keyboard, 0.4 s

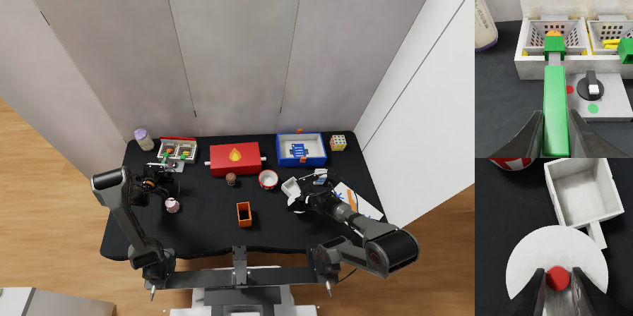R 226 949 412, -14 92 38, 94 0 35, 17. L -374 982 585, 7 53 85, 100 1 -8, 18. Camera 1042, -2 83 55, 100 3 0

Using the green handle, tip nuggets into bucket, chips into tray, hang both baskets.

R> x17 L> d1 w10 x18
